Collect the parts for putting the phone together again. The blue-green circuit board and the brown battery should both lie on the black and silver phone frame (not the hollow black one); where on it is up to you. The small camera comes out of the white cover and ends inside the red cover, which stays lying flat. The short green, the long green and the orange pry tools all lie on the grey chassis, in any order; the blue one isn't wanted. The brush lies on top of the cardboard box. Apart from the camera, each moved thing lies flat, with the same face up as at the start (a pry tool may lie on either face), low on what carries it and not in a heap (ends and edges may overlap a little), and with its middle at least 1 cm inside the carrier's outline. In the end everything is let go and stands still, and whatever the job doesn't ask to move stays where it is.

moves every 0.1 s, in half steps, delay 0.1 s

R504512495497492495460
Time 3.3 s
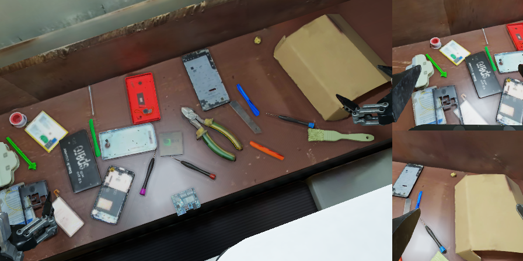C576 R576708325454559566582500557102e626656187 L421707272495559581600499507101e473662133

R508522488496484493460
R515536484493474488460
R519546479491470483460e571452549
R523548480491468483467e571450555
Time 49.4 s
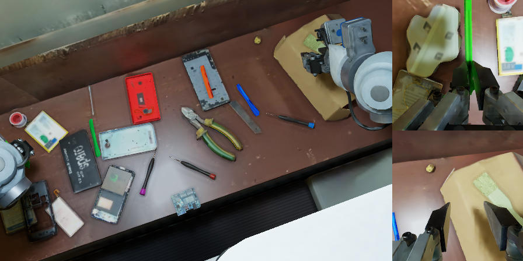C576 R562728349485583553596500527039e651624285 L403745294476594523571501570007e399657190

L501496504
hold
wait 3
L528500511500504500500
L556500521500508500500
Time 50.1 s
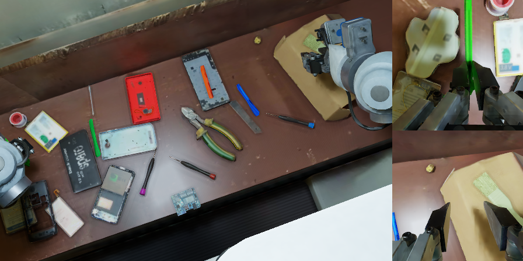C576 R562728349485583553596500527039e651624285 L403744295476594524572500570007e400658190

L549502517501508498500
L545502518498508499500
L554502523498508501500e502514534
L575504529501512498500e504518541
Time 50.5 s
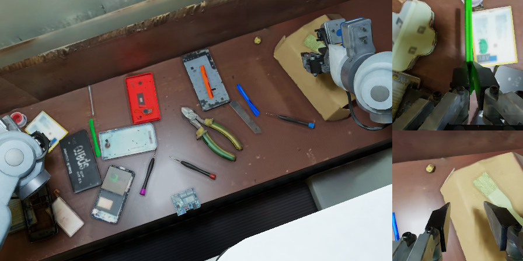C576 R562728349485583553596500527039e651624285 L413744299477594524575501566007e402663194

L549502517500510500500
L547502517500508500500
L556502521499508502500
L573504527500512500500e509518547
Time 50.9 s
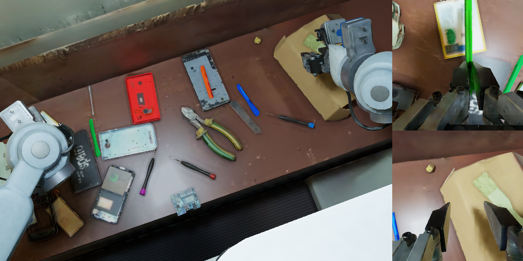C576 R562728349485583553596500527039e651624285 L424744303479594526578500562007e403667201

L553504518500508500500e497500537
L547502518500508500500
L560502523500510500500
L571504526500512500500
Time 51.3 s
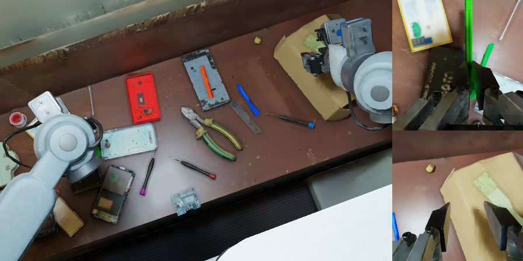C576 R562728349485583553596500527039e651624285 L436745308481594528582500557007e405670208

L547504517498508499500e505502539
L543504517498508499500e502498542
L549502523499510502500
L570504526499510502500
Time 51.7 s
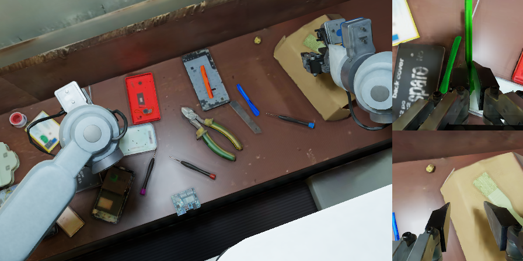C576 R562728349485583553596500527039e651624285 L445745312483594528585500553007e407672216

L547506517499508502500
L545506518500508500500e505496544
L552506522499508502500e508494555
L569502527500512500500
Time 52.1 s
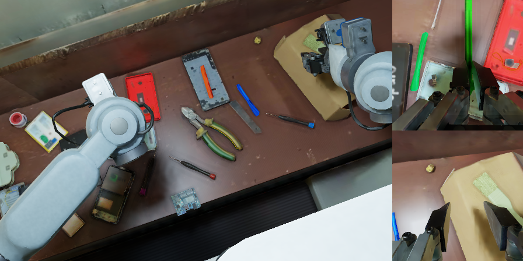C576 R562728349485583553596500527039e651624285 L458745317484594530588500547007e412675225

L547504518500508500500
L541504517499506502500
L552506522499508502500e522498553
L571504528498512499500e525494562
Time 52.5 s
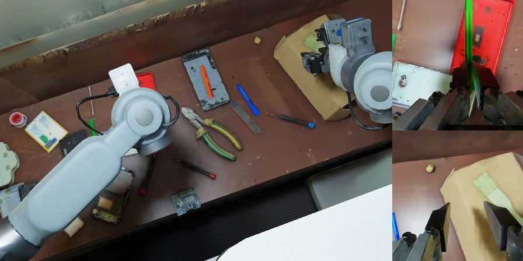C576 R562728349485583553596500527039e651624285 L469745321486594531591500542007e416677233

L542504519499508502500
L543504517499508502500
L552508520499508502500e525494549
L567504527499510502500e532490560
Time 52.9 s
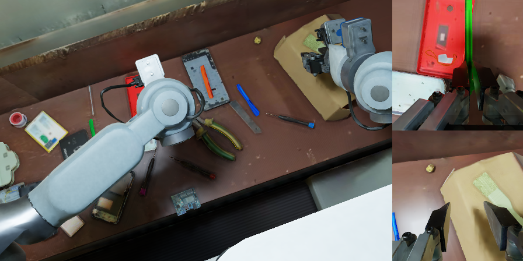C576 R562728349485583553596500527039e651624285 L481745326488594531593500536007e421677243

L540504519499508502500
L543506517499508502500
L552508522499510502500
L562506523500512500500e528482552
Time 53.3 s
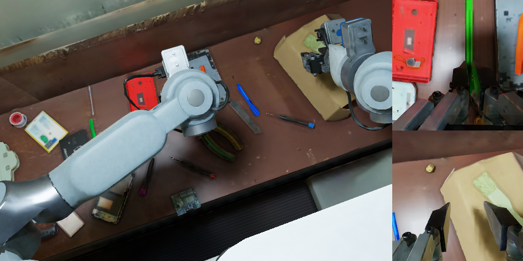C576 R562728349485583553596500527039e651624285 L492745330490594532595500530007e427676252

L538506518500508500500e513472548
L519518514
L512530508
L508532502
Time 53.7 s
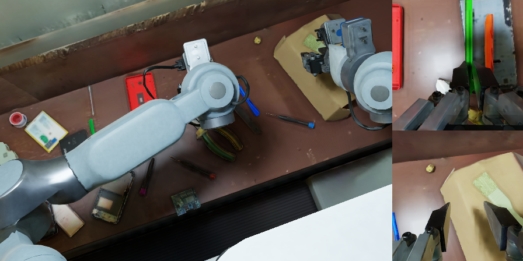C576 R562728349485583553596500527039e651624285 L500747334492594533597499526007e431673259

L506528500e502484520
L506522500e499476525
L501516504499502504500
L501516502
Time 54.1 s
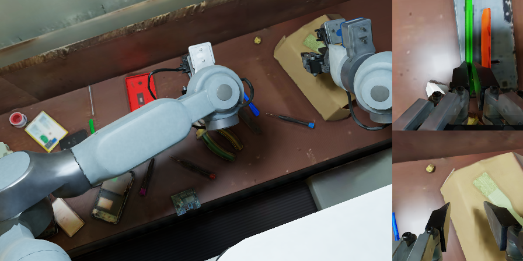C576 R562728349485583553596500527039e651624285 L502751334492594532597500526007e432671262

L504516501
L504516501e500486513
L504516499e499482516
L498510501501502502514
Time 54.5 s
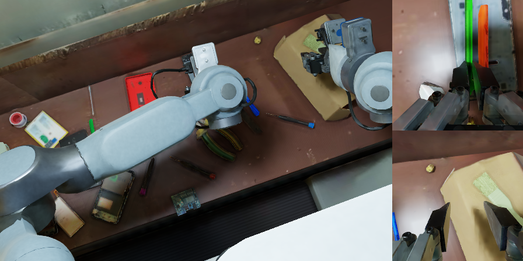C576 R562728349485583553596500527039e651624285 L503754335492594532597500526007e433670264

L496506501500502500509
L498504499500502500506
L496502499
hold
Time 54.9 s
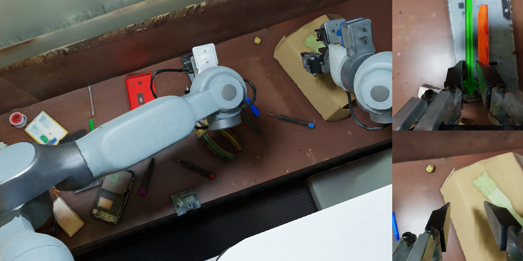C576 R562728349485583553596500527039e651624285 L503755335492594532597500525016e432668265

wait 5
L499472498
L500442494
L500440473497498497500
L499456448493496496500
L495470436490496497500e468468501
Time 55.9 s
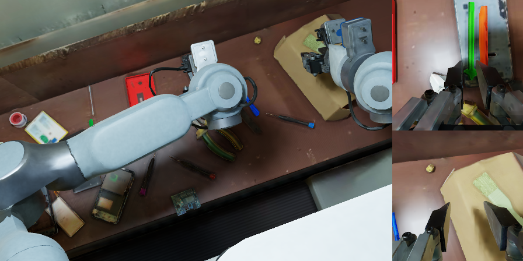C576 R562728349485583553596500527039e651624285 L502746331491595530597501525016e429666265

L500482433491498495540e467464505
L491492434492498498540
L492500424490496497540
L499500448492498498524e480474502
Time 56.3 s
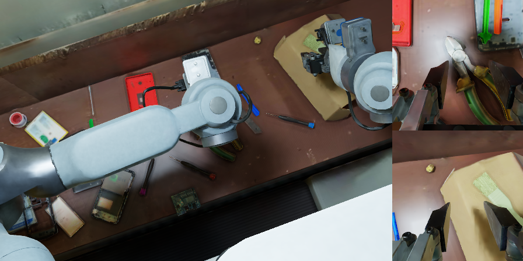C576 R562728349485583553596500527039e651624285 L501743319493597525596500528045e424662264

L499500448492500498513e481466509
L490498443492498498505
L492500424489496496500
L497500447492498498500e485474502
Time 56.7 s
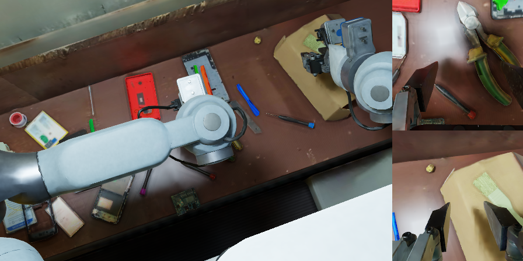C576 R562728349485583553596500527039e651624285 L499743306495598518595500530068e419657262

L499500448492498498500e485466508
L489498440492498498500
L490500424490498497500
L497502447492498498500e487474502
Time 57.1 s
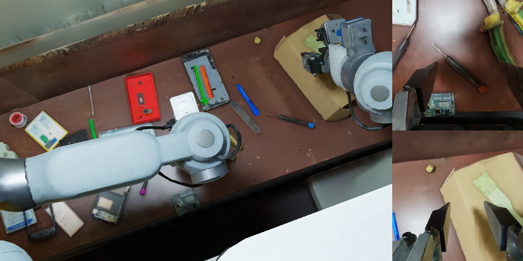C576 R562728349485583553596500527039e651624285 L498743294496599513595500532068e415653261

L500502446490498497500e491468510
L490498443492498498500
L492500431490498497500
L497500447492498498500e491478503
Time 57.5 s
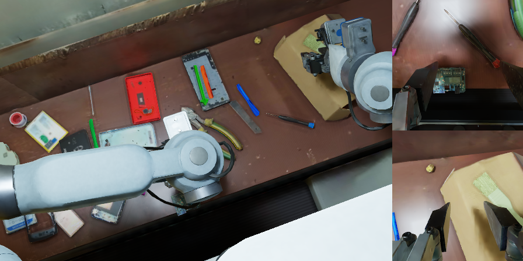C576 R562728349485583553596500527039e651624285 L497743283498600507594500534068e412649260

L499500456494498498500e495470511
L494498467496500501500
L496500465494500500500
L496500472
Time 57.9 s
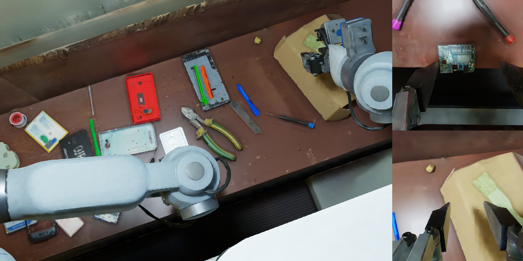C576 R562728349485583553596500527039e651624285 L496743274499600503594500535068e410646260

L497500474496498499500e496478507
L498500479e498474512
L495500488
L498500485498500499500
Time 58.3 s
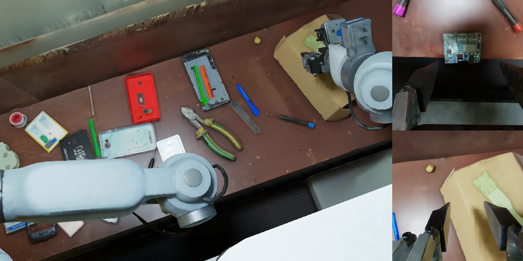C576 R562728349485583553596500527039e651624285 L496743270500600501593500536068e410643261

L498500485
L498500485496498499500e498488506
L500500487e501484509
L499500498
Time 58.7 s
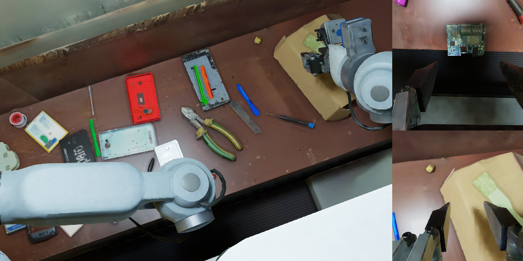C576 R562728349485583553596500527039e651624285 L495743267500600499593500536068e409642260

hold
hold
hold
L500520506
L495540515
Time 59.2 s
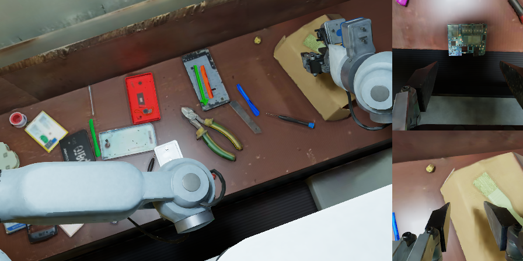C576 R562728349485583553596500527039e651624285 L496744267501600499593500536068e409642261

L491558514
L493566510
L495550503
L496530501
